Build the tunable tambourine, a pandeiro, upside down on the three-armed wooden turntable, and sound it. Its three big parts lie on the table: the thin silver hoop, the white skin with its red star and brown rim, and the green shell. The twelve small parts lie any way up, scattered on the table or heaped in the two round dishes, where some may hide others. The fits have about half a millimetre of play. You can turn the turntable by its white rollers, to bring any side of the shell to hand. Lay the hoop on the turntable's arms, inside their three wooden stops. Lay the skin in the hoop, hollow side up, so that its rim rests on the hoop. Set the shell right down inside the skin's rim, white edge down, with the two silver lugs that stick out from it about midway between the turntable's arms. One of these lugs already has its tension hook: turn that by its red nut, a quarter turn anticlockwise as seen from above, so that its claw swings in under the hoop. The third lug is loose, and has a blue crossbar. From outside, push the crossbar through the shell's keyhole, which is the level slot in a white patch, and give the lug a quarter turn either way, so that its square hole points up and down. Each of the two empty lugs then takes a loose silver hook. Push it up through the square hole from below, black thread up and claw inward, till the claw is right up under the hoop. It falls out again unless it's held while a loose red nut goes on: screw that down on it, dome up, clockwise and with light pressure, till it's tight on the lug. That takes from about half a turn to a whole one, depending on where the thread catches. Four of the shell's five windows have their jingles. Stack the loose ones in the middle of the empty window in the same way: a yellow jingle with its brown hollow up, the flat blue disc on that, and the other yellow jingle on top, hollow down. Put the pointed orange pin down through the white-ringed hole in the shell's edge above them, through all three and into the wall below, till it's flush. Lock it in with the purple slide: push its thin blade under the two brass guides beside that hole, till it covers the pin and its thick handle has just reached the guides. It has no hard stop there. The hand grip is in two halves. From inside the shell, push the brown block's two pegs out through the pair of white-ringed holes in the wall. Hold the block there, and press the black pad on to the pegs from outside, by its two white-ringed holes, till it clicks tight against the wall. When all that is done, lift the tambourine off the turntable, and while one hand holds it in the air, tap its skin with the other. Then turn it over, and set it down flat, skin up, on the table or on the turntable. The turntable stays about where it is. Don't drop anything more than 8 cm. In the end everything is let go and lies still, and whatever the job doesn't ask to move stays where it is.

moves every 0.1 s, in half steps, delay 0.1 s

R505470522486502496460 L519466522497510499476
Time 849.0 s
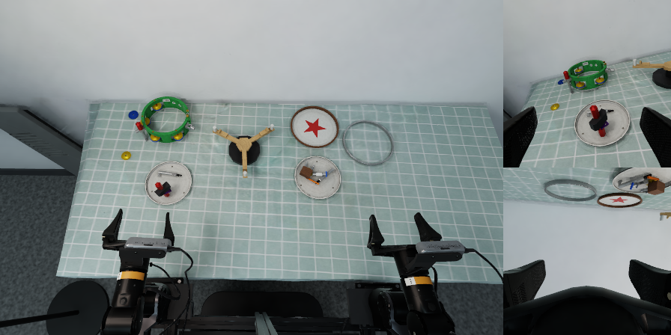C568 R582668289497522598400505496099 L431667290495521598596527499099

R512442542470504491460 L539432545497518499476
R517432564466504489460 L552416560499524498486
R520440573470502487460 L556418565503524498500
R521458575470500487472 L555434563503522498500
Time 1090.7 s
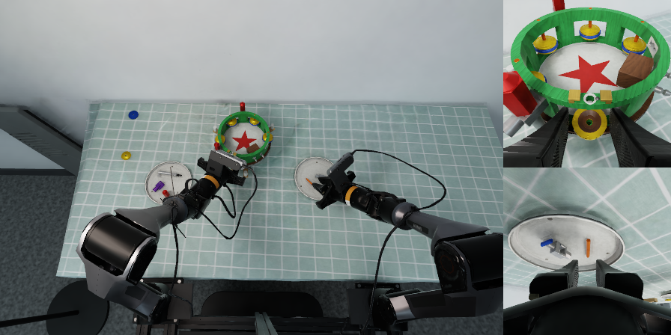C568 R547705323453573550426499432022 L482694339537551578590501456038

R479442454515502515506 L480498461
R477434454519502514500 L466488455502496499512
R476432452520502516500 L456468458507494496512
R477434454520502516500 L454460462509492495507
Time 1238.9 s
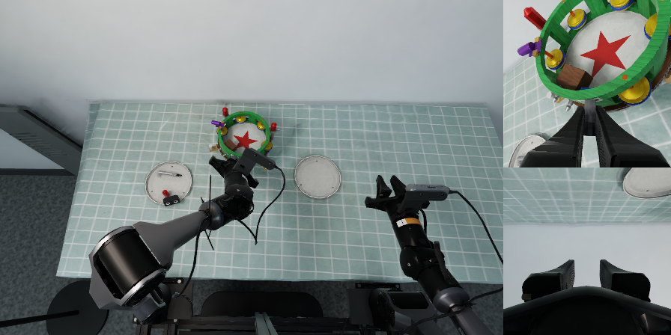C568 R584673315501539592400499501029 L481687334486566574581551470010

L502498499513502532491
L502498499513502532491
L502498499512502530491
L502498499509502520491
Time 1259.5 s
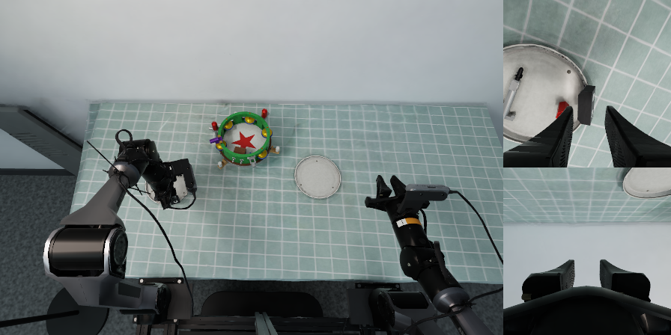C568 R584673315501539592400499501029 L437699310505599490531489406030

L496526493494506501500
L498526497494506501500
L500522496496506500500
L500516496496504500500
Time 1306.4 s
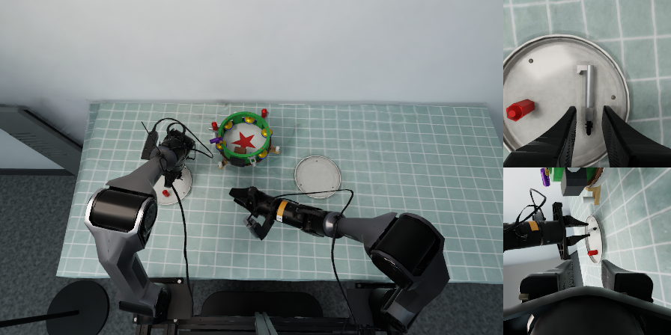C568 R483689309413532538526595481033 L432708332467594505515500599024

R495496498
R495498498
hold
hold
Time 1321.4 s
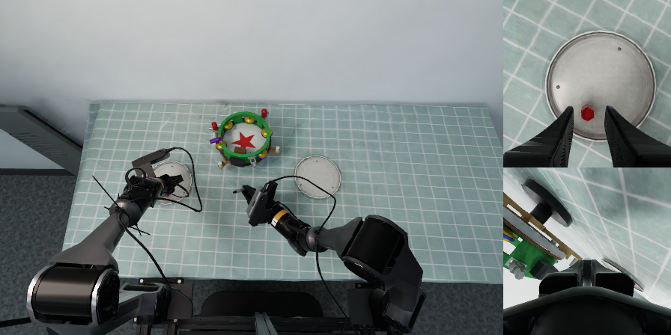C568 R491701318436534568459560431008 L428701317484592535590499543029

R525514511479534528492 L496522497
R523512512482534529492 L498512497
R521510513484534529492 L500510496
R519508514485534531492 L500510496
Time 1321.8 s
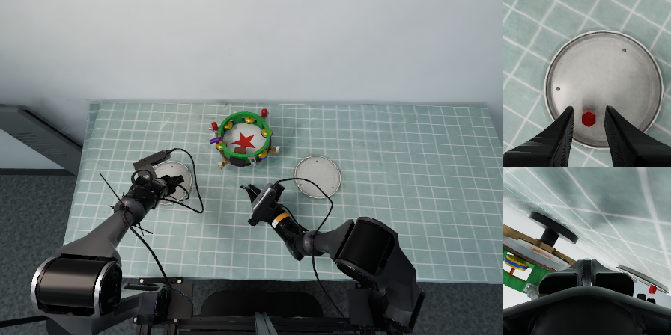C568 R496704319445535576439545435008 L428703318482592536589500545029

R516504516488536532492 L500510496
R509500520490536535492 L500508496
R505496522493534536492 L499504498
R503496521495534537492
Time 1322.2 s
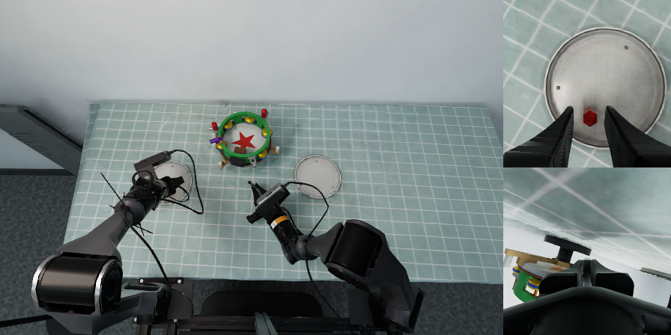C568 R500706321455534583420528446008 L427704317482592535590501544029

R501496522495532537492
R496494523498532538492
R495492523498530538492
R493490516501520527492
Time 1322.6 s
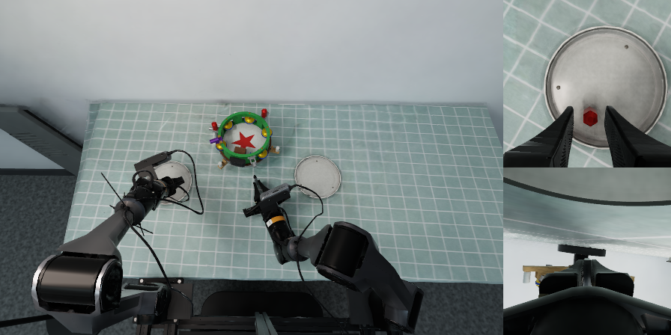C568 R501707324466530589408509462008 L427705317482592535590501544029

R493490516503512517492
R491490516504506507492
R490490519505502504492
R490490515
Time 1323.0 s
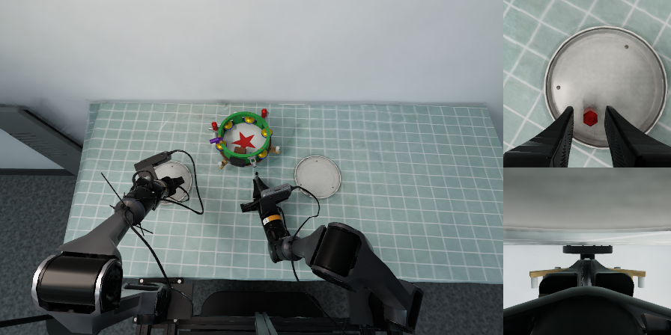C568 R500707326470527591405499469008 L427705317482592535590501544029

R494492510
R495494507
R495494507
R494494506
R494494506
R493494504
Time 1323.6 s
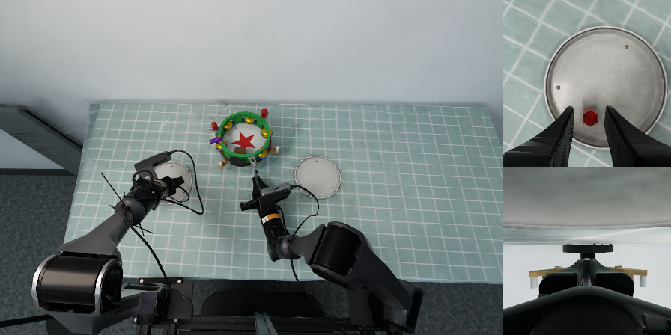C568 R500707327471527592405498470008 L427705317482592535590501544029

R495494503
R497496502
hold
hold
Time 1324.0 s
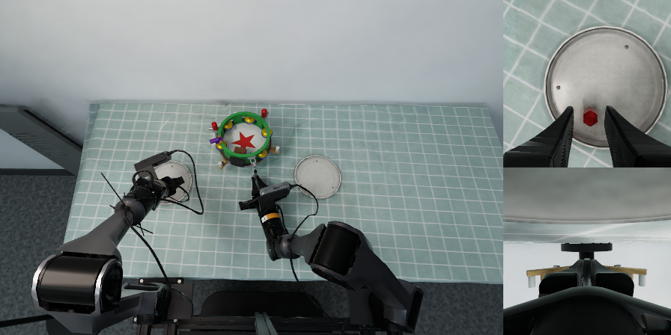C568 R499706328470526592405498469008 L427705317482592535590501544029

hold
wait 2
L500506500
L500512500
L500512500
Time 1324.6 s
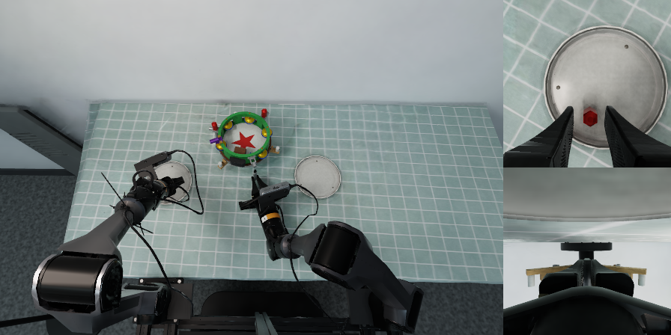C568 R499706328470526592405499469008 L428705317482592535590501544029

L500514500
L501518497500498500500
L500516496
L500516496
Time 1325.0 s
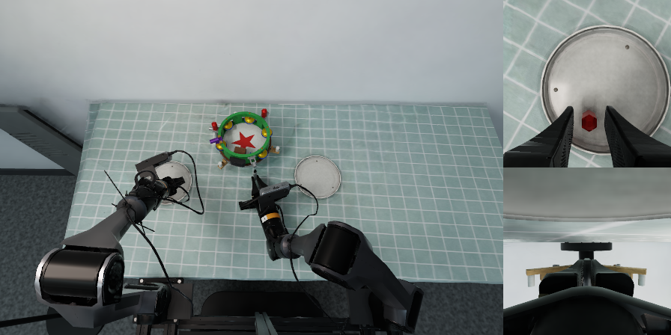C568 R499706328470526592405499469008 L427707318482592535590500545029

L501516497
L501514497
L503516496500498500500
L503518496
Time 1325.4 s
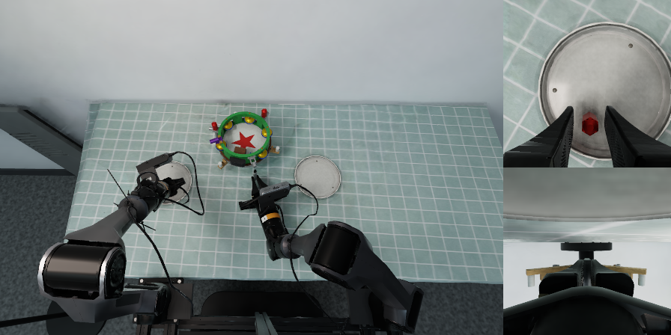C568 R499706328470526592405499469008 L427709318482592535589500545029

L503516496
L503510496
L503506496
L504504495
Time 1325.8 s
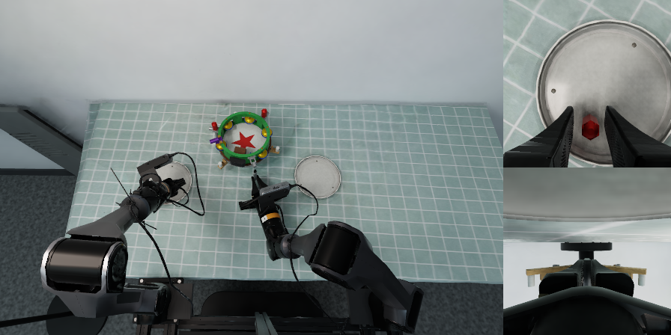C568 R499706328470526592405499469008 L427710318481592535589500546029

L504504495
L503504494
L503502496
hold
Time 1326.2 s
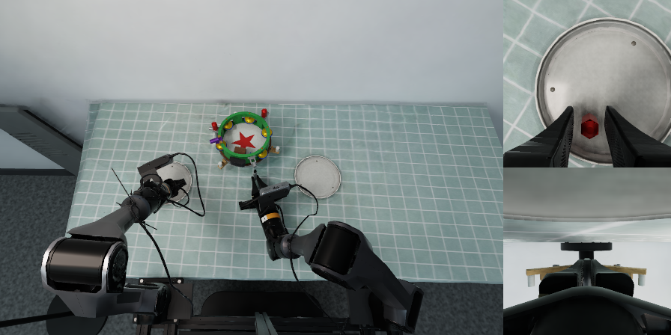C568 R499706328470526592405499469008 L427711318481592535589500546029

hold
L500500500498500501488
L500500500498500501488
L499500498498500501475
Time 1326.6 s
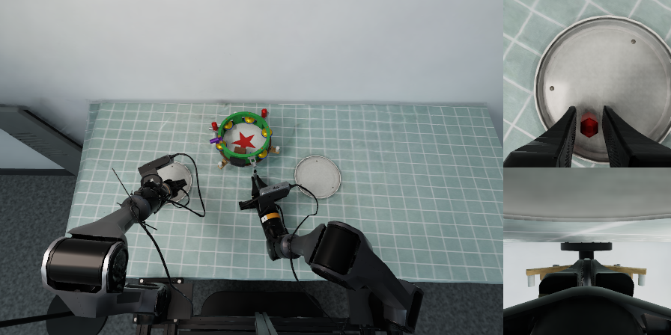C568 R499706328470526592405499469008 L428711318482592535589500546022

L497500499498500501481
L497500499498498501486
L498498501500498500486
L498498501500498500486
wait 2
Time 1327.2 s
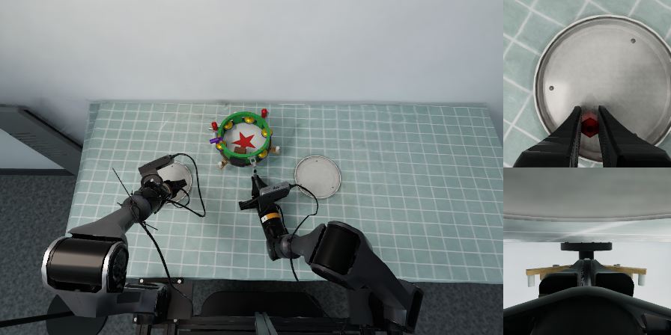C568 R499706328470526592405499469008 L428711318482592535589501545015

hold
hold
hold
hold
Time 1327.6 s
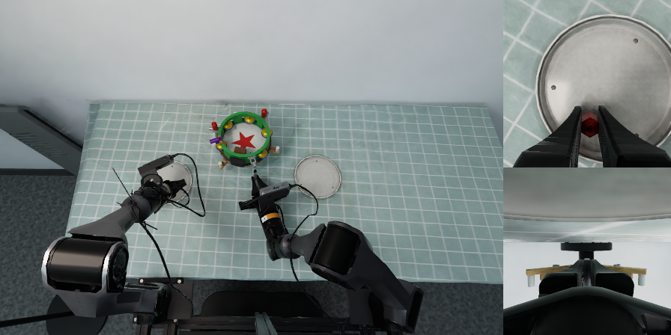C568 R499706328470526592405499469008 L427711317481592534589501546015

L501474502
L503450501500502500490
L531422503500512500490
L559408504500522500490
L588410506500524500490
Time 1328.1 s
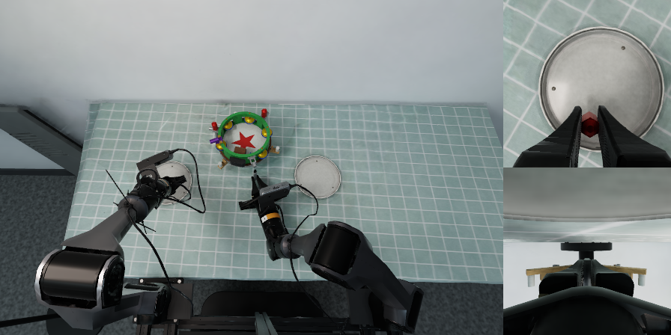C568 R499706328470526592405499469008 L430703318482592535590501544015

L602418507500522500490
L598432508501516497490
L587444504501512497490
L575452504501508497490
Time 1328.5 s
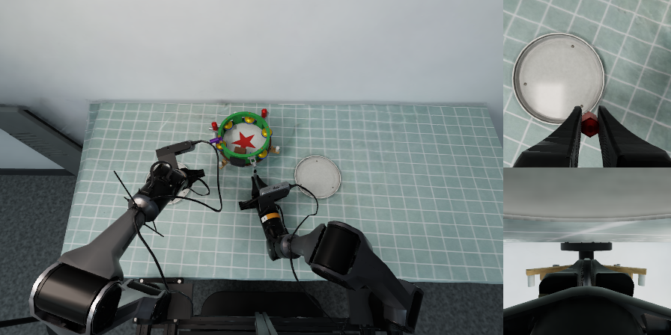C568 R499706328470526592405499469008 L446691320486592536595502531015

L575454504502508499490
L576456506500506500490
L576462506500506500490
L576466506500506500490
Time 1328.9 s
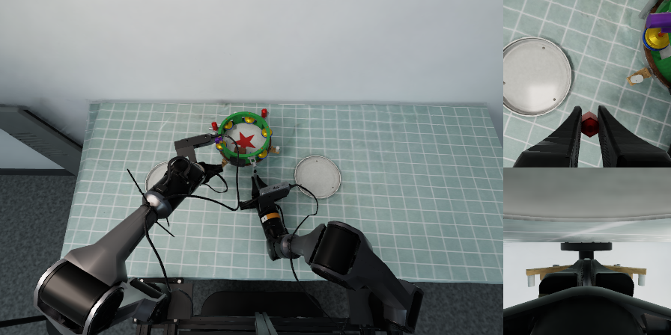C568 R499706328470526592405499469008 L459683322489592537597501526015

L576468506500508500490
L575468507500508500490
L576470508498510501490
L578470509498510501490
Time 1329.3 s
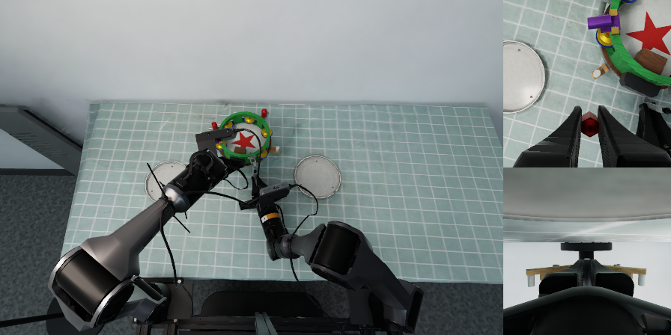C568 R499706328470526592405499469008 L472678323492592538598500520015

L577474507500508500490
L576480506500510500490
L568486503500510500490
L557490505500510500490
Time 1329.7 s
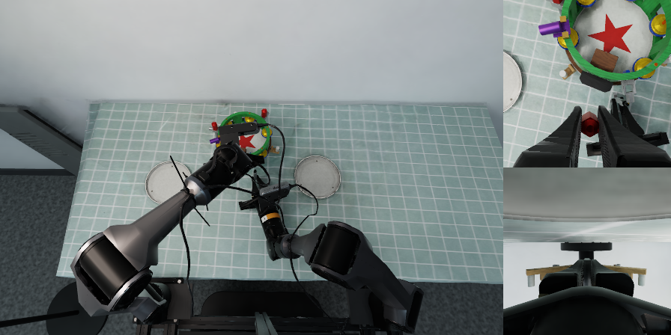C568 R499706328470526592405499469008 L485674325494592538599501514015

L548492503498508501490
L539492504498506501490
L523496501
L516504500500506500490
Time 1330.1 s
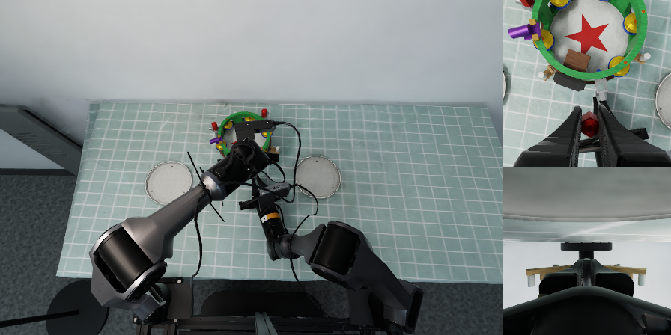C568 R499706328470526592405499469008 L493673326496593538599500511015

L513510499500508500490
L514512501500508500490
L515514503502508499490
L517516502502508499490
